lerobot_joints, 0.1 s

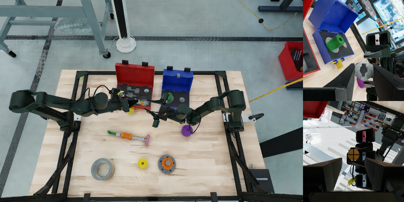R joints -2 113 41 74 18 -22, 75 24 163, 35 93 4, -87 34 -37, 40. L joints 8 71 26 31 -11 -58, 87 88 183, 33 -91 -25, -47 -39 79, 20. Camera -304 10 1007, 43 -1 -90, 0 -100 1
{"right_j1.pos": -1.7, "right_j2.pos": 113.4, "right_j3.pos": 40.9, "right_j4.pos": 74.4, "right_j5.pos": 18.2, "right_j6.pos": -22.2, "right_grip.pos": 50, "left_j1.pos": 8.5, "left_j2.pos": 71.1, "left_j3.pos": 26.2, "left_j4.pos": 30.6, "left_j5.pos": -11.5, "left_j6.pos": -57.6, "left_grip.pos": 25}

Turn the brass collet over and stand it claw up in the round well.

{"right_j1.pos": -2.8, "right_j2.pos": 115.4, "right_j3.pos": 45.4, "right_j4.pos": 71.9, "right_j5.pos": 16.9, "right_j6.pos": -22.6, "right_grip.pos": 50, "left_j1.pos": 8.5, "left_j2.pos": 71.1, "left_j3.pos": 26.2, "left_j4.pos": 30.6, "left_j5.pos": -11.5, "left_j6.pos": -57.6, "left_grip.pos": 0}
